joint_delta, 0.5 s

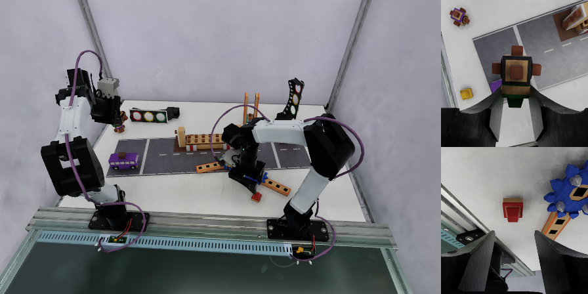R joints 49 81 54 -62 0 -17, 133 -165 70, 0 1 -100, 92 -39 0, 54. L joints 21 63 67 -51 24 24, 281 355 231, 72 -16 -67, -21 -98 1, 31. Camera -459 -83 819, 72 5 -69, 6 -100 -1

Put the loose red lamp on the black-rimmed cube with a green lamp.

R502501498495502502499 L499491488535530506469
